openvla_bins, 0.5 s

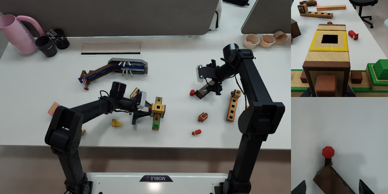R 282 -65 867, -42 32 85, 2 -93 36, 61. L 30 62 839, 96 23 19, -14 90 -42, 31. Camera 865, -4 -46 -89

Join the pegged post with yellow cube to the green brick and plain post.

184 124 136 128 157 181 181 118 138 137 126 142 129 0
